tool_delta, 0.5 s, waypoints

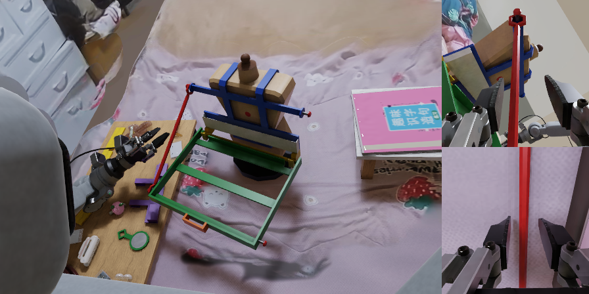R 406 832 294, 0 100 -1, 98 0 -19, 31. L -314 644 659, 89 -33 30, -22 -91 -36, 40. Camera 860, -16 74 66, 98 22 0

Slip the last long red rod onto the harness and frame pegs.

R501500515500500500469 L500500500500500500501
